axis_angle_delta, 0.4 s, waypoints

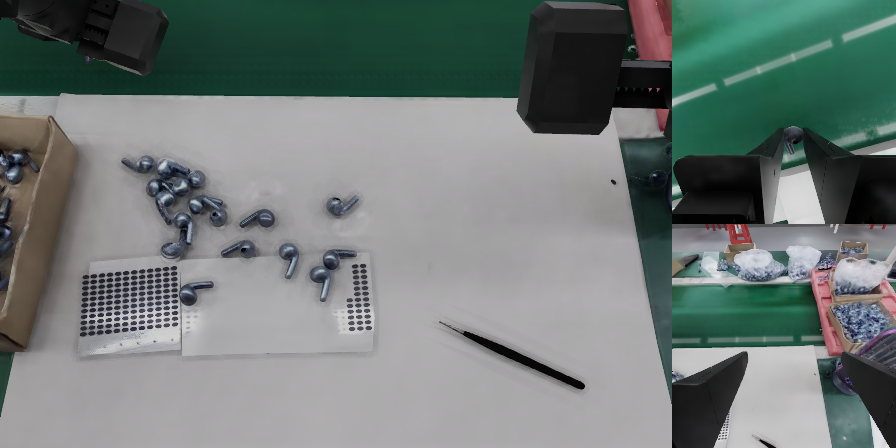R 354 -237 306, 79 -1 -61, -2 -100 -1, 86. L 560 207 63, 39 -1 -92, -31 -94 -11, 15. Camera 85 -48 630, 42 0 -91, 1 -100 0

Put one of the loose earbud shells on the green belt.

right position: 0.0 0.0 0.0
left position: 2.3 5.6 0.5; rotation: -0.11 -0.56 0.82 9.1; gripper: 0.9
